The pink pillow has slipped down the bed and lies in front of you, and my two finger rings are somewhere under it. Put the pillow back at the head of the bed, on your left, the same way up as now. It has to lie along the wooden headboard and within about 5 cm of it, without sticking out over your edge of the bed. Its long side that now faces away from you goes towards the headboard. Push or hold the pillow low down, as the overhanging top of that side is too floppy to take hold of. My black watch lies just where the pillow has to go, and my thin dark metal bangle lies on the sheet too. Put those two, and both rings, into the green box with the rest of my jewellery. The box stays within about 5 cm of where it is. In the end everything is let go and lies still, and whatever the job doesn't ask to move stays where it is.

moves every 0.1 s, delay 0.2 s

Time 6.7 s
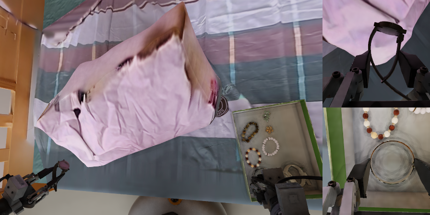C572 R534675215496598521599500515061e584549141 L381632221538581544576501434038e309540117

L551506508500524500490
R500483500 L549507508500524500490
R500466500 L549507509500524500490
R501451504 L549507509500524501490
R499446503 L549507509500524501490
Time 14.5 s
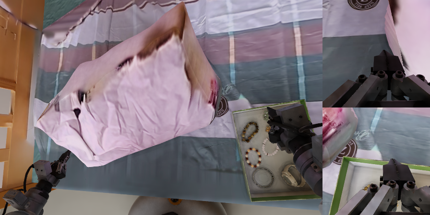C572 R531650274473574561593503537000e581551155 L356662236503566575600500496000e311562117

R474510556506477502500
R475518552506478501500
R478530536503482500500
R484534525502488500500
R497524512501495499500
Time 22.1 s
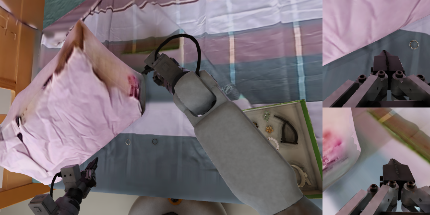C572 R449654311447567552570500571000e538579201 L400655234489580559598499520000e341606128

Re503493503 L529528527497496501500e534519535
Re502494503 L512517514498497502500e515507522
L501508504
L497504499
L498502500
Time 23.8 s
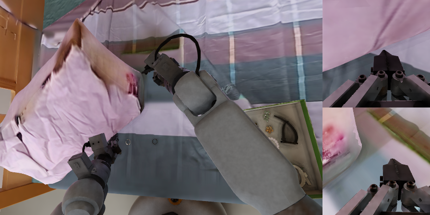C572 R449654311447567552570500571000e538577202 L405666254482582555595499532000e357617148

L461500532503488503500
Re502494503 L461500532503487503500
R504502484498503499540e513496494 L461501531503488503500
R508504468496505497540 L461501531503488503500
R507506448494506497533 L460501531503487503500
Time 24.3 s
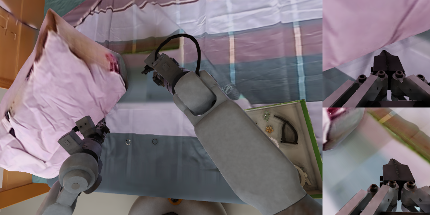C572 R451654310449568553572499569007e541577200 L387666270467577554586501551000e358616157

R505504439493508497514 L461501531503488503500
R505504434493508497500 L461501530503488503500e515501517
R503502433493507497500e523501474 L461501530503488503500e518501518
R505503434492508497500e521498477 L463502529503488502500
R507504434493508496500 L460502529503487502500
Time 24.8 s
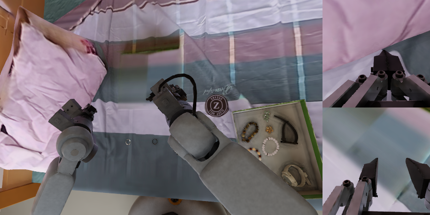C572 R459658282464578552583501556039e553580187 L369665286453572550574501568000e363616167

R505507432492508496500 L460502527502488503500
R503506432492508497500 L460502524502489503500
R493506439493507498500e504503491 L465502516501491502500
R485508443494506498500e497504501 L469502509501493502500
R469509458496503498500 L472502505501495502500e501498505
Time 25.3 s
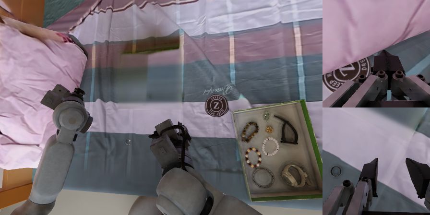C572 R463661251479586546591500541039e557584178 L350665299441568544559500581000e367613178

R456511468 L471502502500496502500e499499502
R454511478 L471502500500496501500
R459512483e470510523 L469501500501496502500
R476508491e483501519 L474500497500496502500
R494503497 L483501495499497502500
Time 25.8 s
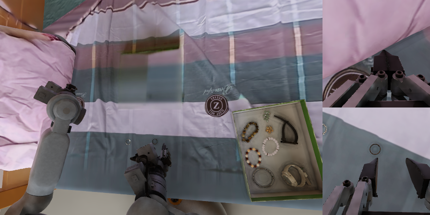C572 R445665237482588544593500538039e549590181 L340665302437566542554498584000e367611181

R502502499 L487501495
R501502498 L488501495
R501502498 L488501495
R501502498 L488501495
L488501495
L488500495
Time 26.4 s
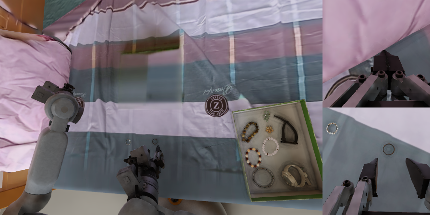C572 R443666236482588544592500538039e545590185 L338665302437565542554498584000e367611182

L488500495
R498510504 L504495491
R495520509 L520490487499499501500
R494526511 L526475478500508502540
R495527510e489499512 L527463471502516501540
R498520506e493495512 L517453463504520502540
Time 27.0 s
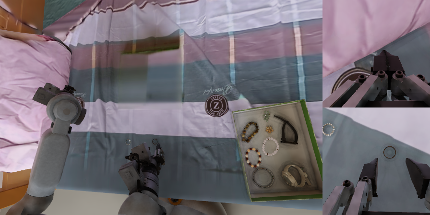C572 R442672239482588544592500538039e544591186 L344661296437565542556501583008e364612175

R500512503 L516446461505523502540e462502436
R499506500500500500469 L509447456506524502540e453490431
R501506497499500499469 L503450452506523502540
R503506497499500499478e500494506 L494453449507522503530
R504505497499500499490e500493508 L492456448508523503516
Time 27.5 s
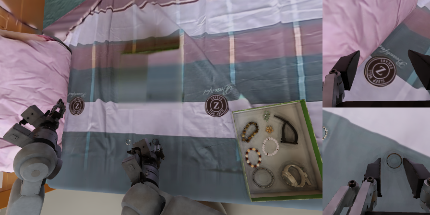C572 R440676241481587545592501538020e541589189 L348638275455559567583500556082e343606144

R507493496499499498490 L492466452506520503506e440415431
R510480495499500498490 L494472458505517503500e461419442
R506469497 L498485476502509501500
R503466499 L500497491
R501479500 L503499500
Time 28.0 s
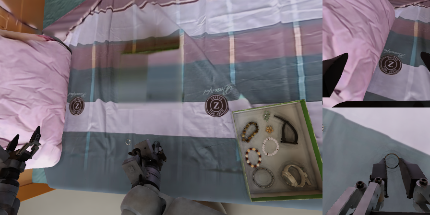C572 R444671240483589543593499537020e543586191 L344623254475549583596499529097e319578114

R499492500 L502500500
R499499499
Re501496502
hold
hold
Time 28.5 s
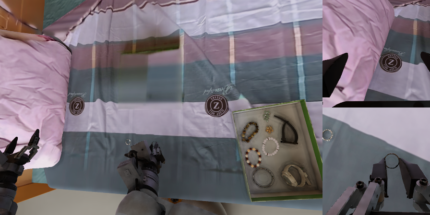C572 R444665240483588544593499538020e546584191 L344623254475550583596499529097e319575113

hold
hold
R515497495499501500490
R531494490
R547491487498503499490
R554489484496503499490
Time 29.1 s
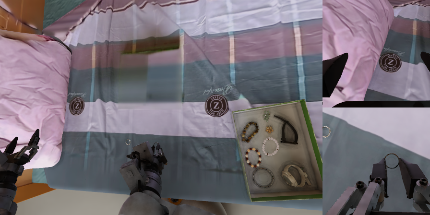C572 R451665238483589543593500537020e551580188 L345623254476550583596499528097e319575113

R557488484496503499490
R558487485497504499490
R557488483497504499490
R558488483497504499490
R558488483497504499490
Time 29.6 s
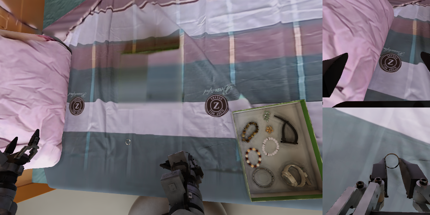C572 R480660230488592538595500531020e571565171 L345623254476550583596499528097e319575113

R559488484497504499490
R560490485497503499490
R560491485497503499490
R561494484498503499490
R561497485499503499490
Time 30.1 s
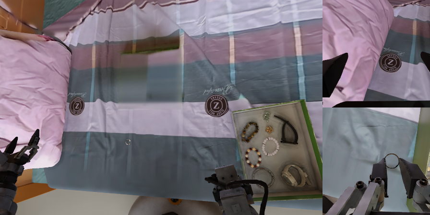C572 R510655221491594532597501525020e583547150 L345623254476550583596499528097e319575113

R554512485498503498490
R546526487498503498490
R525538491
R512545495
R501540497
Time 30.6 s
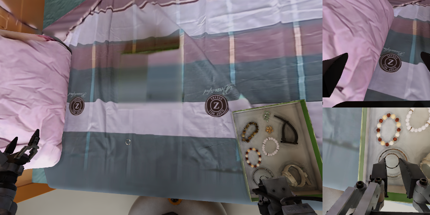C572 R534662216494595532598499522020e585537137 L345623254476550583596499528097e319575113

R503532498
R502517500499500500515
R501507499499500500515
R501501500500500500512
hold
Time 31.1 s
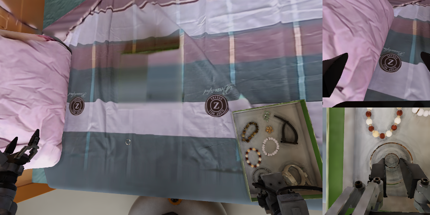C572 R534675215493595530598500522030e585543142 L345623254476550583596499528097e319575113

hold
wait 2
R501481500
R501462500
R493447505502500500506
R486441506502499500506
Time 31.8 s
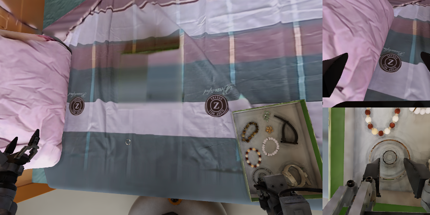C572 R535668214494595529598500522033e585541141 L345623254476550583596499528097e319575113

R461459510503497501505
R441480514504497501500
R427495511503495503500
R429498513503495502500
R431502512503496502500
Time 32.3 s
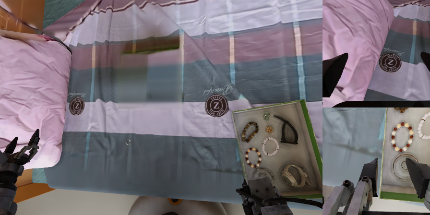C572 R515653219492594533597499524039e584543144 L345623254476550583596499528097e319575113

R430503512503496502500e480550546
R431506510502497501500e473553546
R431507511503497502500
R433508512503497502500
R435511511502497501500
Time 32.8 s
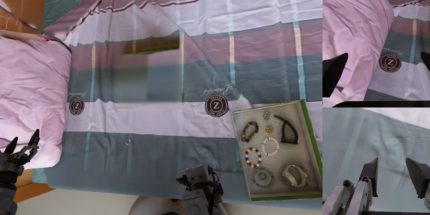C572 R480655224488592538595500530039e572566168 L345623254476550583596499528097e319575113

R434512511502497501500
R435513511502498501500
R436513512502498501500
R436513512502497500500
R437513512502498500500e442518529
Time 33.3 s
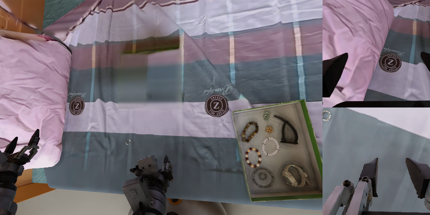C572 R446660230484590541594501534039e547585187 L345623254476550583596499528097e319575113

R437513512502498500500e442514525
R448511512
R457510510502499500500
R478506507
R494504501
